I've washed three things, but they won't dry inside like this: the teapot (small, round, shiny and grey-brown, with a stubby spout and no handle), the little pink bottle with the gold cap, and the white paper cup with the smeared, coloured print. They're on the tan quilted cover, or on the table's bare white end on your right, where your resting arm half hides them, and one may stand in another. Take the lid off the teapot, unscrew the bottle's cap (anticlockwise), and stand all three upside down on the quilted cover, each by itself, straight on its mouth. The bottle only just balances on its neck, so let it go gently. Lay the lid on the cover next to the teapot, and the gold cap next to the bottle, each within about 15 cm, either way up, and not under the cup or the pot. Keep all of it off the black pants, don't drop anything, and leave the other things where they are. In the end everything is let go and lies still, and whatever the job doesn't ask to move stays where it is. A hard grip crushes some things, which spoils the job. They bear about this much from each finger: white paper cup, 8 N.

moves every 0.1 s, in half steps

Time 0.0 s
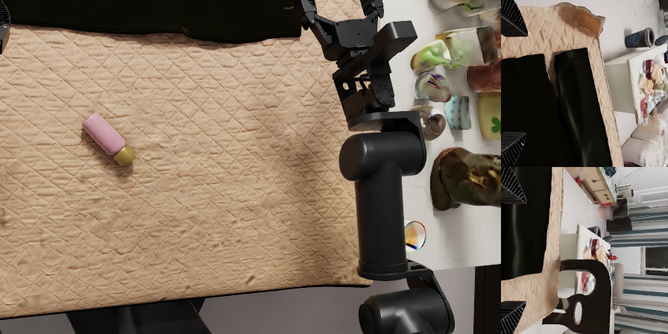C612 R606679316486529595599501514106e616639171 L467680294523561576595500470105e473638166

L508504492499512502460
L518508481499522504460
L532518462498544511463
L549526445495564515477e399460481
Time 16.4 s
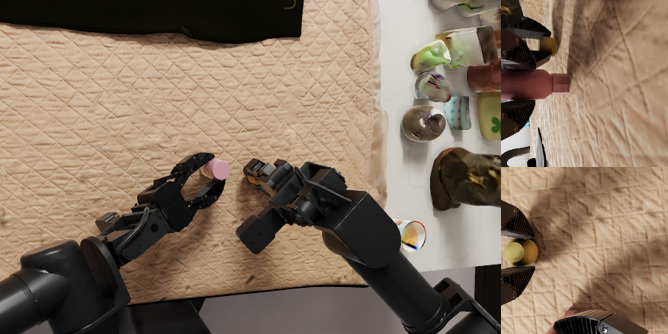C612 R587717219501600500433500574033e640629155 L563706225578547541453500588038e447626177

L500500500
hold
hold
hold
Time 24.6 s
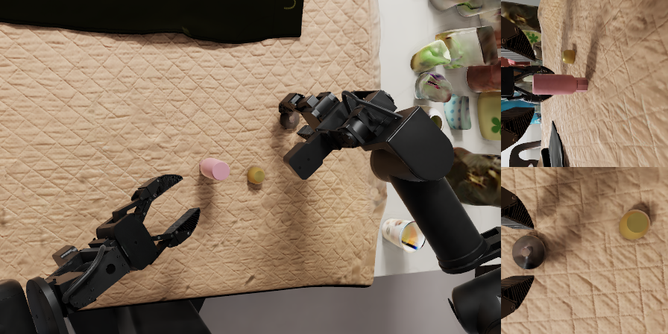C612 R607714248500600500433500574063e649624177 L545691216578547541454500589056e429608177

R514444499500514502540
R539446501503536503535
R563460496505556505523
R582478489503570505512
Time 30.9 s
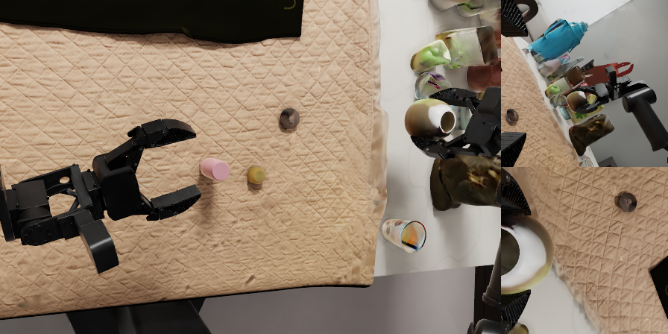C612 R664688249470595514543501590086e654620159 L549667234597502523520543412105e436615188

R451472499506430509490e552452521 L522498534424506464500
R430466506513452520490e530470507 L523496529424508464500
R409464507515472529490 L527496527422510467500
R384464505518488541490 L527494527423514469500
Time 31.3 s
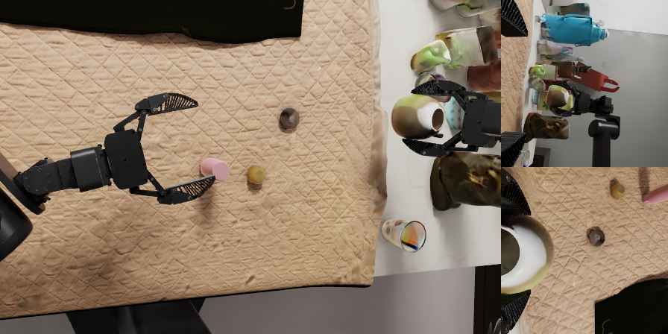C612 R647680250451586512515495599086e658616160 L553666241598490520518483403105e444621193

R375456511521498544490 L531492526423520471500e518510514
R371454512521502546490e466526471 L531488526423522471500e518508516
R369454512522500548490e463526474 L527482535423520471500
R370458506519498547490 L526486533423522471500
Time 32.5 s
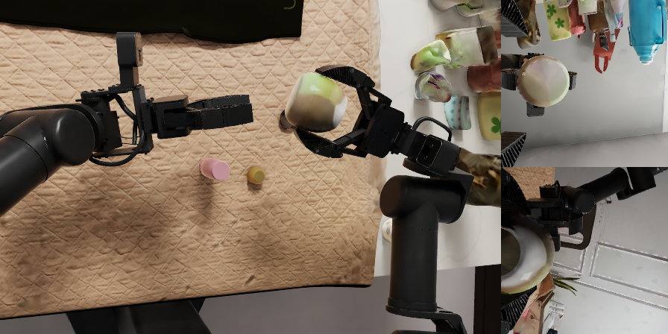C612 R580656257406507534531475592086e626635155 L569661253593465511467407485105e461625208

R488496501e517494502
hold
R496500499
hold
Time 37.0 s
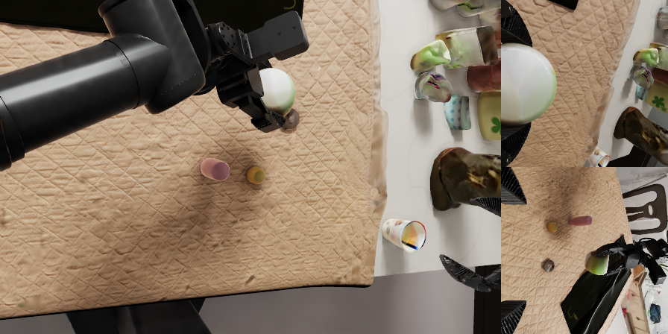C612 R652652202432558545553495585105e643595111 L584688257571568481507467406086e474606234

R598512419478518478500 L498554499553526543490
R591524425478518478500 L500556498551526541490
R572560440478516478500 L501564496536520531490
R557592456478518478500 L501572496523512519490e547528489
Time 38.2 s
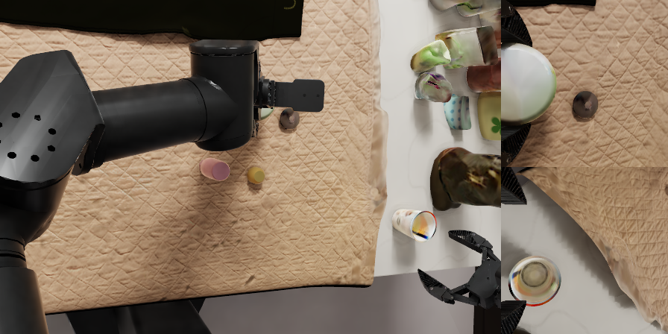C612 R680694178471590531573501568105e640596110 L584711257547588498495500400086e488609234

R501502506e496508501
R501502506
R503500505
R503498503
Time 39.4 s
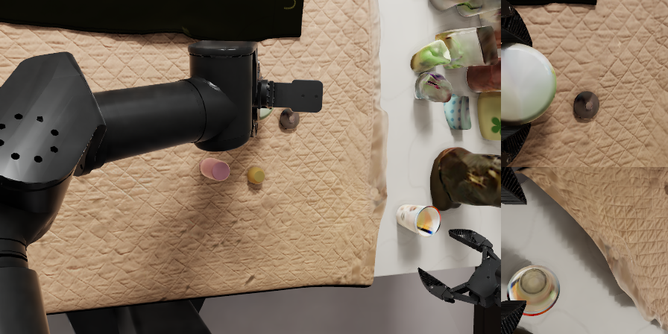C612 R680694178471590531574500568105e640597110 L584712257547588498495501400086e489610234

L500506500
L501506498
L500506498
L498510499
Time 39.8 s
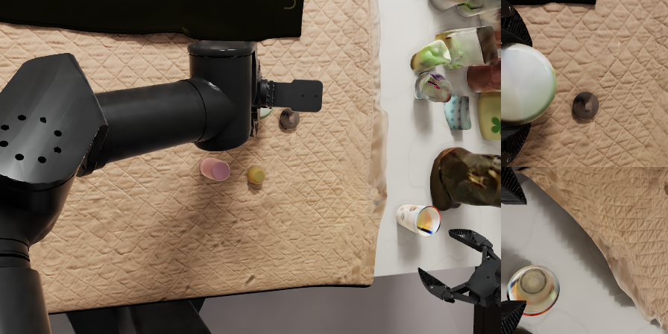C612 R680694178471590531574500568105e640597110 L585712257548588498495501400086e489610234

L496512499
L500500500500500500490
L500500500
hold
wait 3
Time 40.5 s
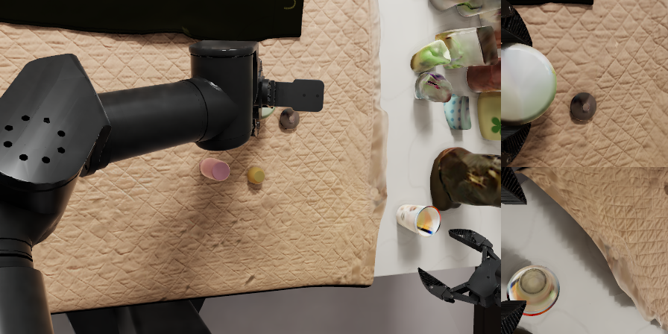C612 R680694178471590531574500568105e639597110 L586712257548588498495501400086e490610234

R506500507495510497480 L498502500500500500519
R511500512493522496480 L498502500500500500519
R517496529488542493483 L498500500500500500517
R525496537481558490491 L498500499500500500509
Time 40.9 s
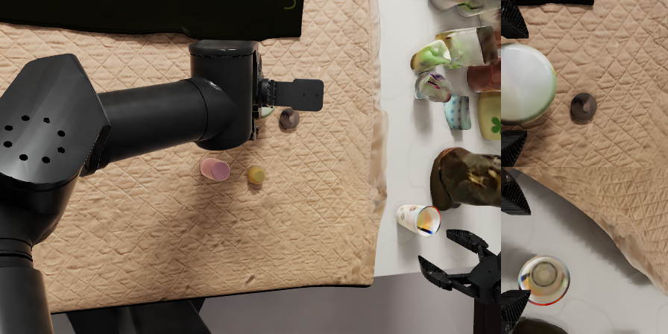C612 R684695180482594528588502548086e637600110 L585712257548588498495501400104e489610234

R524498550481560488500 L490476500
R519504553483558490500 L482452500
R507532548488538494500 L471410507
R502554543495520497500 L463384509e427462515
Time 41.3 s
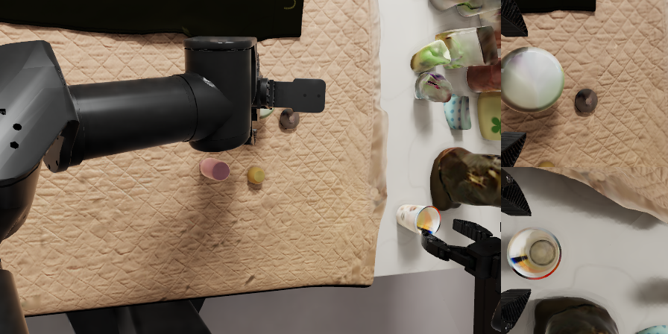C612 R688698189497598521599499515085e637608117 L580701256547588498495500400105e482606236

R497562521498508499500 L472398511e442470507
R495558514 L485426506
R496540507 L494464499
R497524503 L499486504
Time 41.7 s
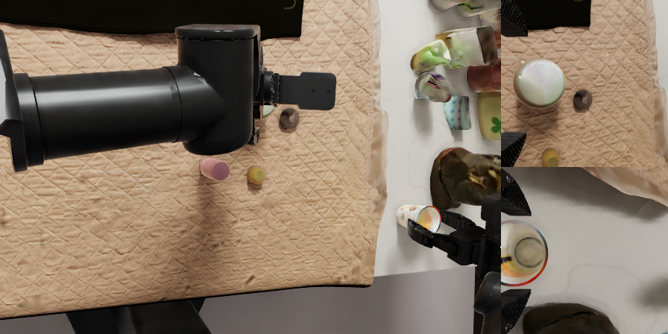C612 R688707192498598521599499513085e637613121 L576689257548588498495501400105e474601237

R500510500
R500504498
hold
hold
R500502498498500500495
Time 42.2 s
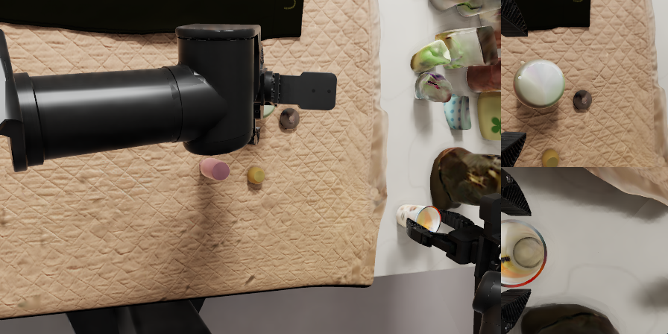C612 R688708192498598521599499513085e637613122 L576689257548588498495501400105e474601237

R500502498498500500495
R500502500500500500495
R500502500500500502495
R500500498500500502495
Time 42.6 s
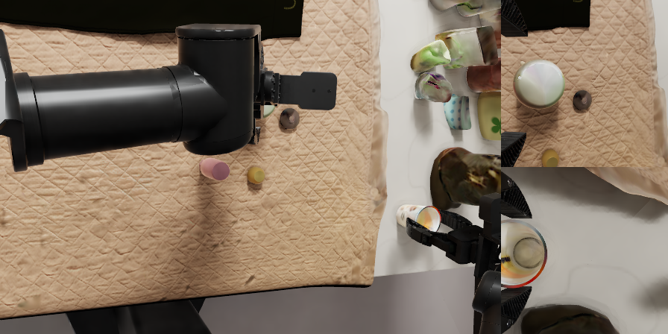C612 R687708191497598521599500513079e638613122 L576689257548588498495501400105e474601237

R500500500500500500495
R500498502500500500495
R500498500500500500495
R500500500500500500495
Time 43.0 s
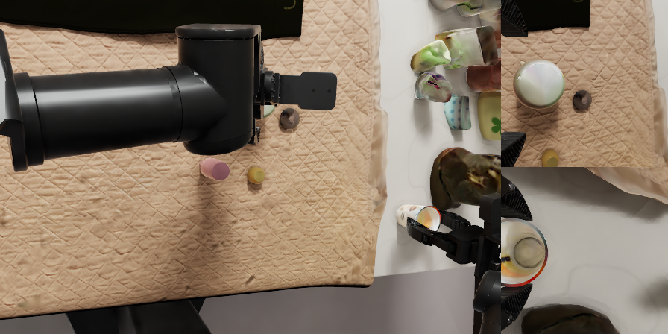C612 R688708191498598521599500513074e638613122 L576689258548588498495501400105e474601237

hold
hold
hold
R500488500 L493494497492496492495
R500476500 L489486496482492486495
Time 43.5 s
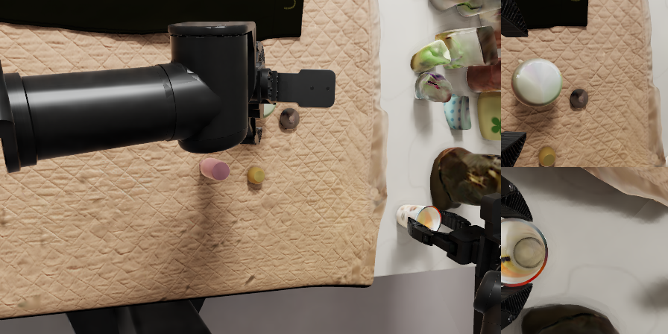C612 R687707192497598521599500513073e638613121 L576688257551586496496497400104e471602236

R480450511507494503500 L472478494465484473495
R460432522512488507500 L467466489452478460495
R427432538522480513500 L452466495445472457495
R403438551530474515500 L455462490444472456495
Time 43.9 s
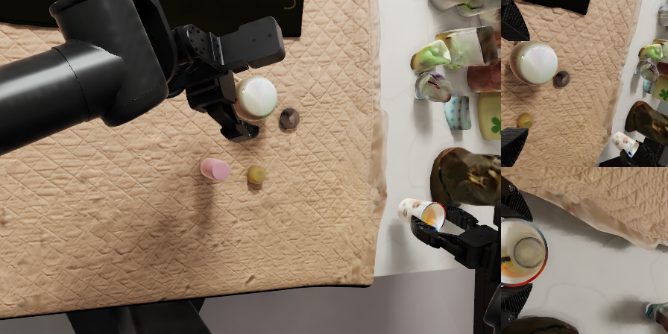C612 R676695198488594531597505524073e635610116 L570679254575563479505463407098e458604228

R390444555533470519500 L455462492444472454495
R388444557533470519500 L455464490442472454495
R390446557533470519500 L455468490442472456495e471540437
R386446558533470519500e489490486 L455466490442472456495e480542439
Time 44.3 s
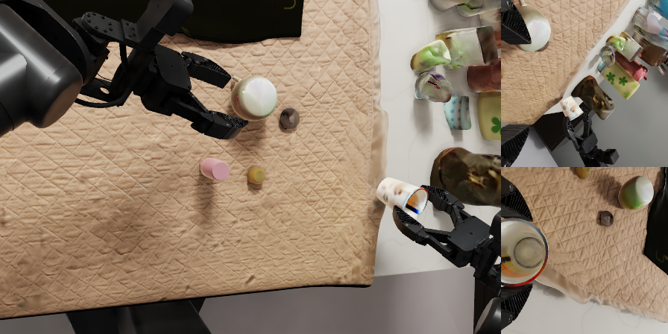C612 R653683211466581548588509546073e628609112 L562669252594523476501427432092e450610217

R384448556533468519500e500490492 L455464490442472454495
R383450554533468519500 L453466491442472454495
R384450556534468521500 L454468488442474456495
R383448560534468521500e514514517 L454470486442474456495
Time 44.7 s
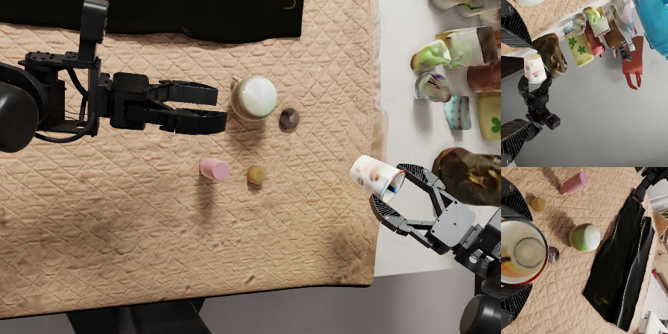C612 R629672223444561556574506567073e627610113 L553659251598483494482408466086e447616207

R383448560534468521500e524516525 L477470489450478462495
R382450556534468521500 L498472490460482470495
R382450558534468521500 L518472496477490481495
R383448560534468521500 L528484496490498492495
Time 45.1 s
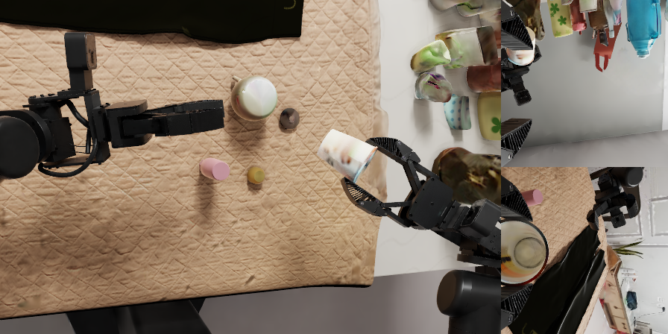C612 R606661234425539553556497582073e630616120 L553654250593466510468407485081e447620200

R383444562534468521500e518548570 L518492500498500499495
R383444562534468521500e517550580 L506498499500500500495e504508491
R387448559533468519500 Le504506491
R388448557534470521500
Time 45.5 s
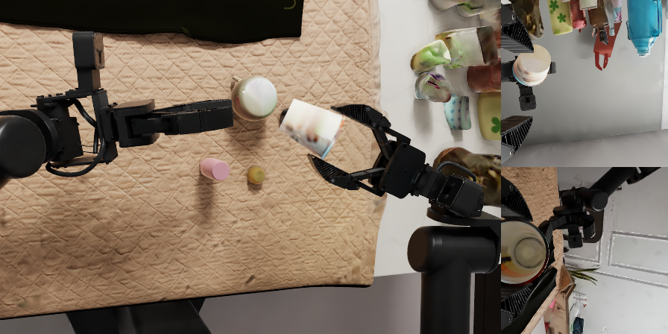C612 R583650246410516541538482591073e632626135 L555653251593465510467407485076e448621199

R416460544526478514500
R442474532517484510500
R473490517507492504500e507508531
R489496507e511500512
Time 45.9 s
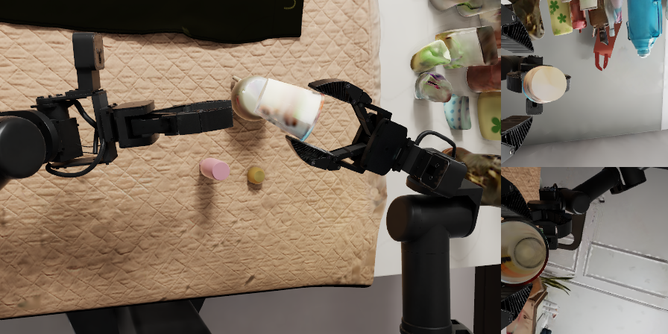C612 R573645251406506534532475592073e630631146 L555653250593466510467407485076e448621199

hold
hold
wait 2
L513494501
L526490504
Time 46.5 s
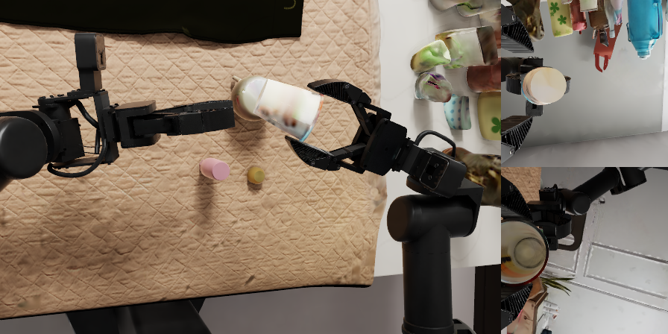C612 R573645251406506534531475592073e631631146 L556653250594466511468406486076e449622199

L553476506
L570468510
L568464509
L556472510
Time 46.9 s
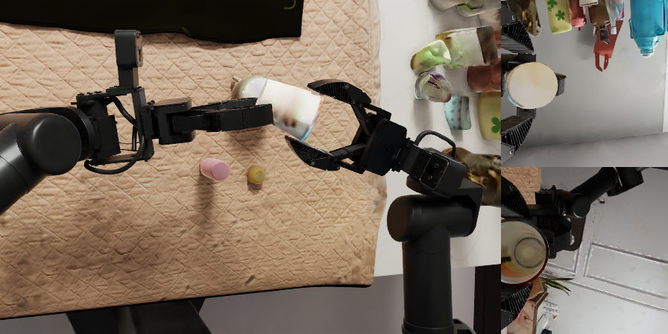C612 R573645251406506534531475592073e631631146 L569649252594466511468406486076e453624201

L535482508
L520486506
L507494503e507506496
L502494501e505506495
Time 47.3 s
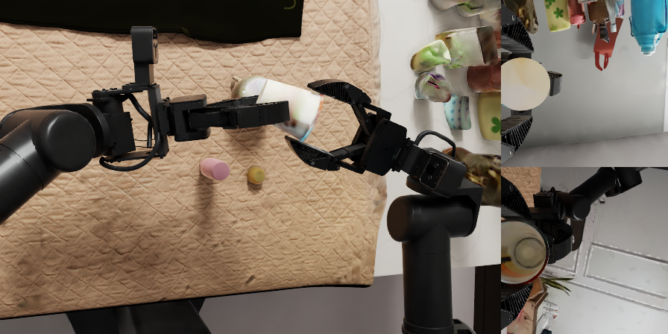C612 R573645251406506534531475592073e631631146 L572647252593466511468407485076e456625202

hold
hold
L502498500500500498495
L502498500500500498495
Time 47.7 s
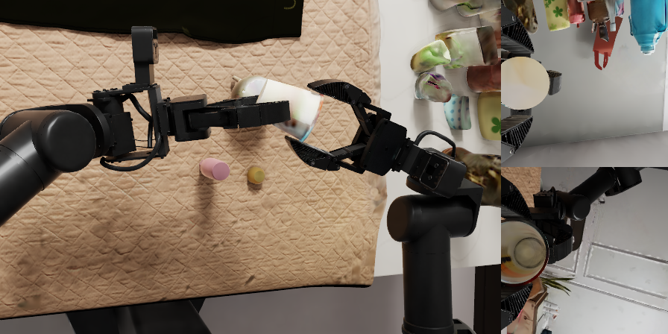C612 R573645251406506534531475592073e631631146 L573647253593465511467407485074e456626201

L500500500500500500495
L498500500500500500495
L498500500500500500495
L500500500500500500495
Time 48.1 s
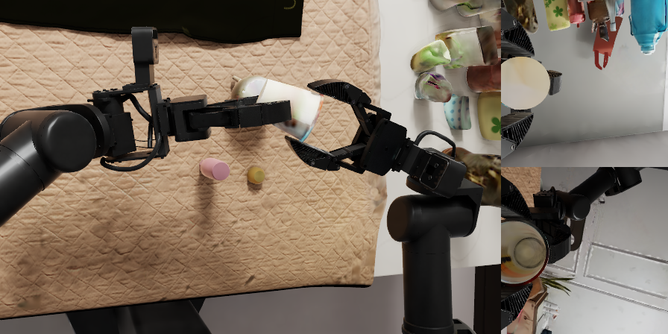C612 R573645251406506534531475592073e631631146 L572647252593465511467407485068e456626201

L500500500500500500495
L500500500500500500495
L500500500500500500495
L500500500500500500495
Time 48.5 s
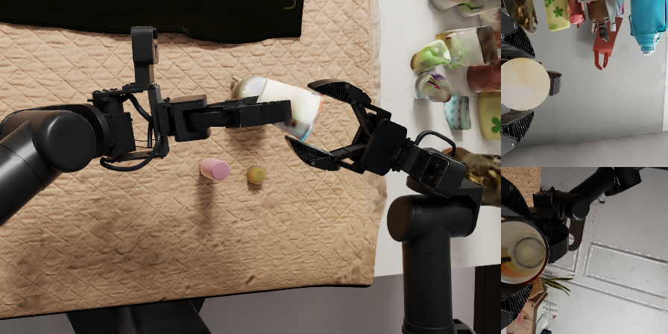C612 R573645251406506534531475592073e631631146 L572647253593465511467407485063e456626201

hold
hold
hold
L500500500500500500508
hold
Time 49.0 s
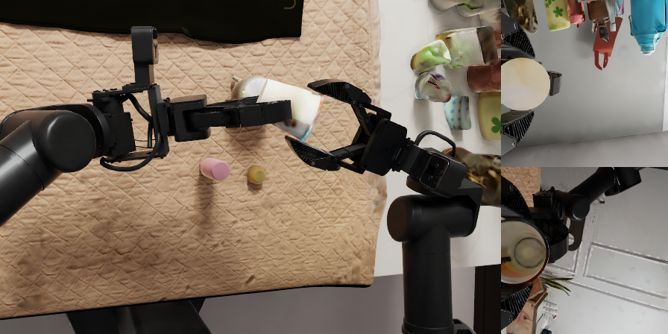C612 R573645251406506534531475592073e631631146 L572647253593465511467407485063e456626201

hold
hold
R500500500500500500522
R500500500500500500522
R504500499500500500518
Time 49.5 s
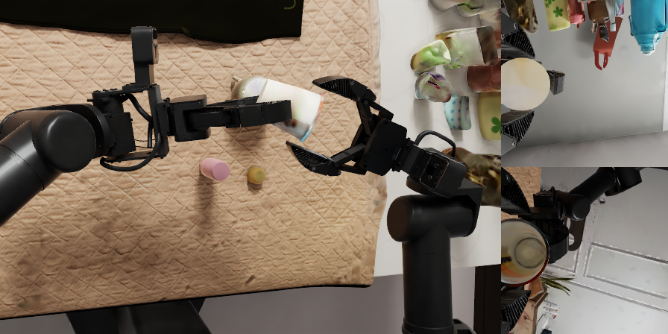C612 R573645251406506534531475592090e631631146 L572647253593465511467407485063e456626201

R508500498500500500508
R540496487
R573494477e533478484
R575500478e533478484 L480510501505502505500
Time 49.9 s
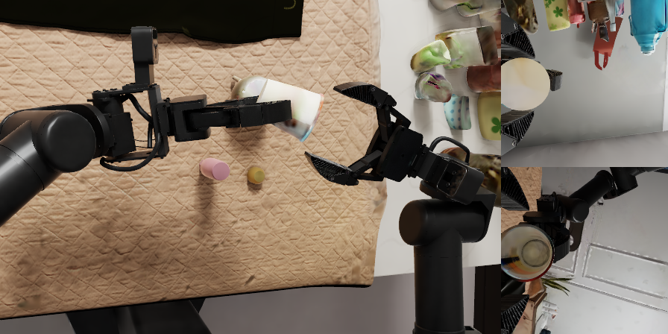C612 R581644248406506533531475592095e635629144 L572647252593466510467407485063e455625201

R559502482 L462518503511504512500
R531500491 L428542500528510530500
R514500499 L408556493542516546500
L393562492550518554500
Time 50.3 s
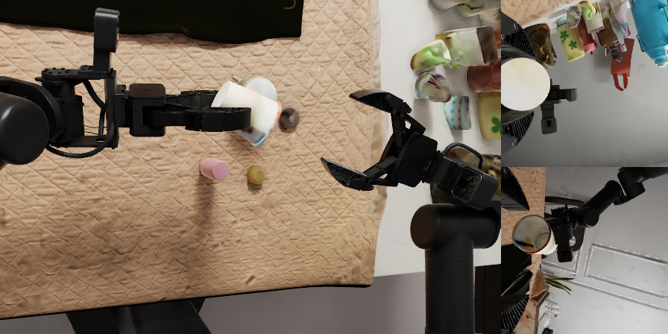C612 R587644246406506533531475592095e637627142 L557657251599489497489407466063e445617203

L396562485553520558500
L397564483554520557500
L397562483554522557500e444440478
L395562483553522558500e448444471
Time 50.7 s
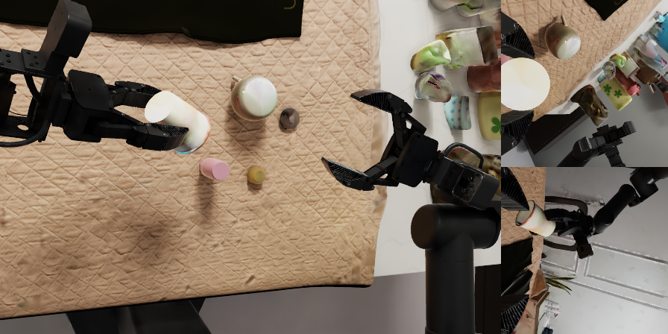C612 R587644246406506534531475592095e637627142 L535671247593535486517429432063e432603200

L396560485552520556500
L397562481552520556500
L398564477552520556500
L400562476550522554500
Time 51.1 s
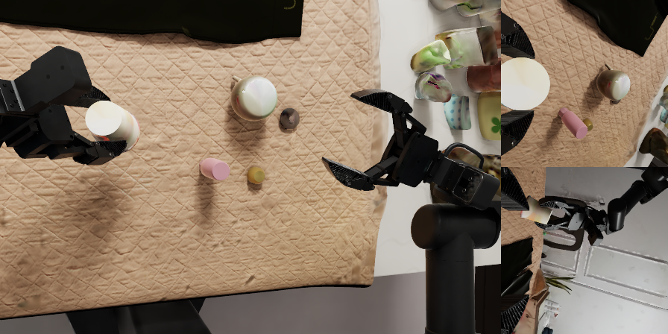C612 R587644246406506534531475592095e637627142 L513685245568573497527471408063e424592194

L401564474548522555500
L427572478534516541500
L451578476523510528500
L476576485509504512500
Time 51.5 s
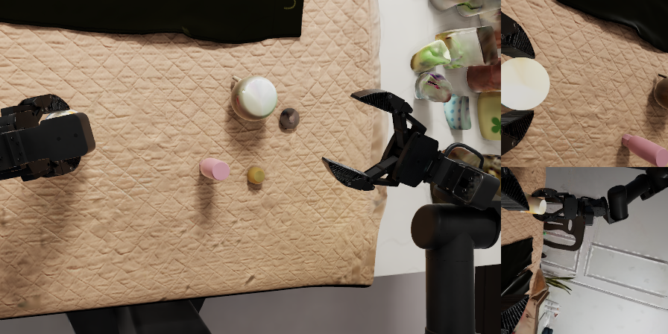C612 R587644246406506534531475592095e637627142 L499700243547588510521500402063e422590190

L493570487
L500546498
L497526497
L498510500
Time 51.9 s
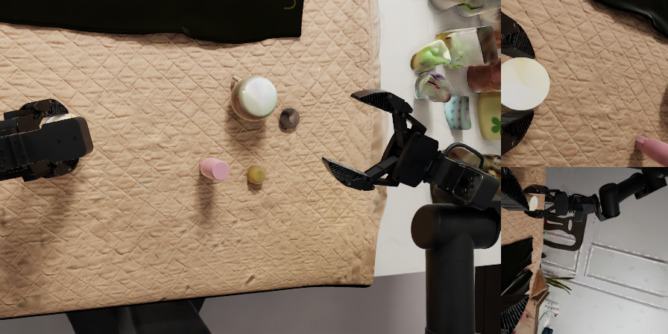C612 R587644246406506534531475592095e637627142 L499707242546588510521500402063e424594191

L498506499
hold
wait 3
L500504500
L500506500
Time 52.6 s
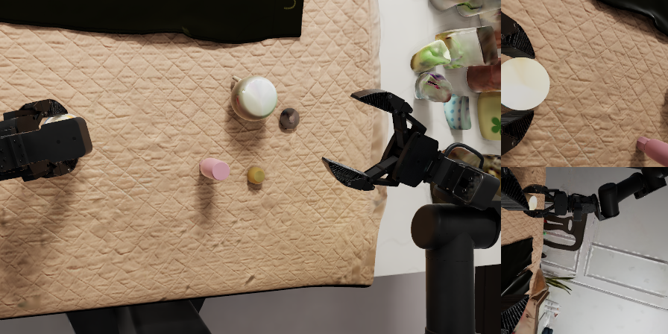C612 R587644246406506534531475592095e637627142 L498708242546588510521500402063e424595191

L500508500
L500508500
L500508500
L500508500
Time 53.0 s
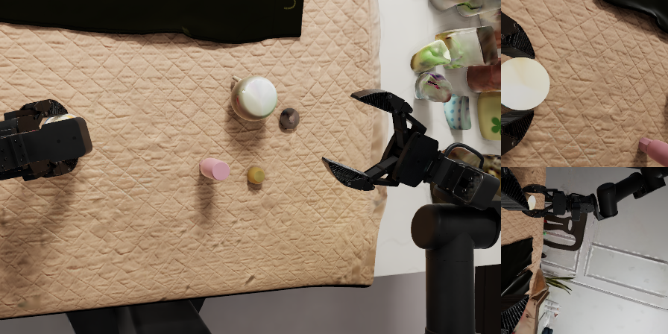C612 R587644246406506534531475592095e637627142 L499710242546588510521500402063e424596191

L500508500
L500508500
L500508500
L500500500
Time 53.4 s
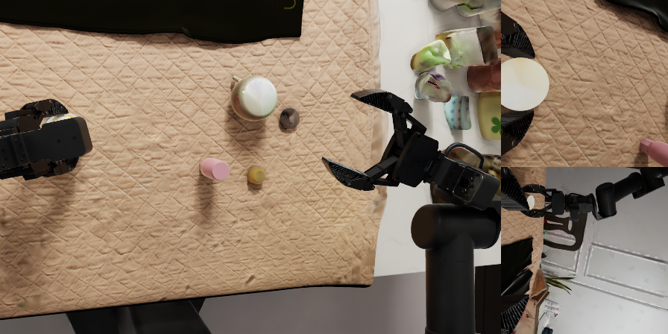C612 R587644246406506534531475592095e637627142 L499711242546588510521500402063e425596191

L500500500
hold
hold
L500500500500500500524
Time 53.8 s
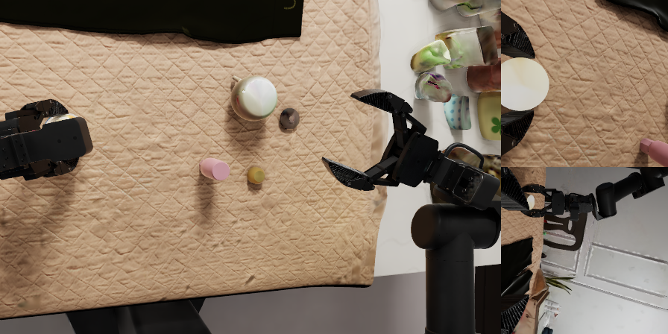C612 R587644246406506534531475592095e637627142 L499711242546588510521500402065e425596191

L500500500500500500524
L500500500500500500519
L500500500500500500508
L496488499
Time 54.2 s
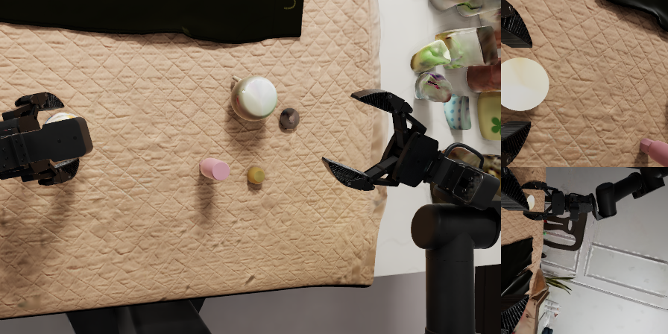C612 R587644246406506534531475592095e637627142 L499710242546588510521500402086e424595191

L491478498
L479444499
L469414499
L459390501
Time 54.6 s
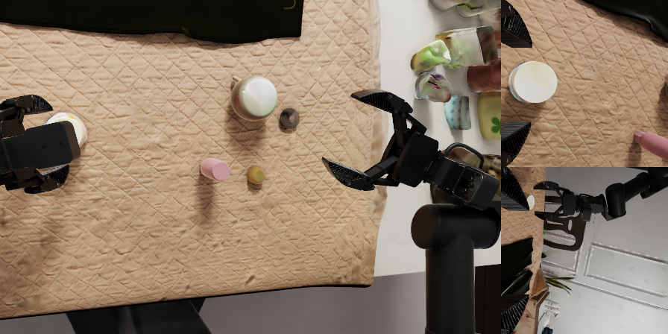C612 R587644246406506534531475592095e637627142 L494698240546588509521499402087e420585188

L456382498
L453386503
L454392507
L465422508
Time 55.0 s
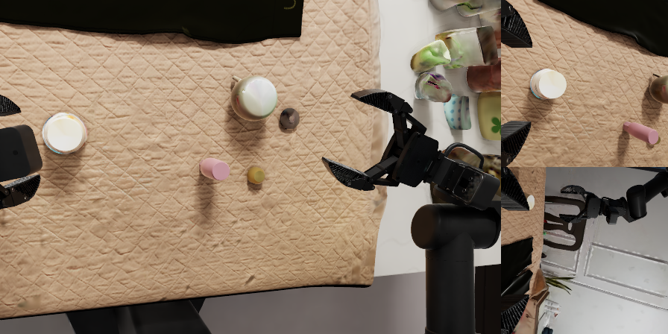C612 R587644246406506534531475592095e637627142 L484677240546588509521499402087e416567181

L477448507
L492474502
L497488503
L502496501
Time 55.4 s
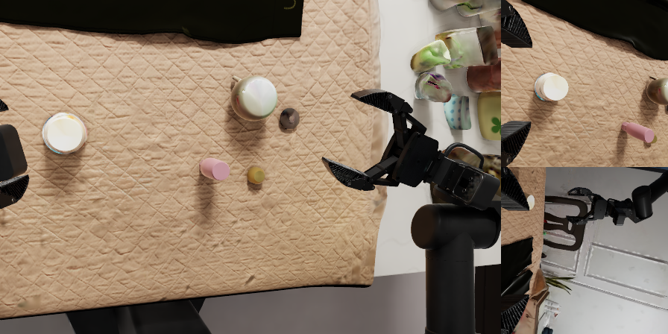C612 R587644246406506534531475592095e637627142 L482673240546588510521500402087e416562179

hold
hold
hold
hold
